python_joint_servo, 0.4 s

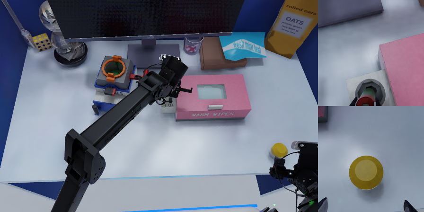R joints -57 42 27 -41 -34 -37, 189 -422 95, 69 -12 -71, -17 -99 0, 78. L joints -40 136 131 -52 -16 -22, 469 -54 116, 56 -15 -82, -27 -96 -1, 18. Camera 7 20 851, 46 -5 -89, -6 -100 2
right.servo_j([-0.990, 0.724, 0.476, -0.710, -0.587, -0.652])
right.gripper.move(0.078)
left.servo_j([-0.699, 2.375, 2.282, -0.900, -0.284, -0.380])
left.gripper.move(0.018)

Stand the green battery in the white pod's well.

left.servo_j([-0.698, 2.374, 2.241, -0.854, -0.279, -0.381])
left.gripper.move(0.003)
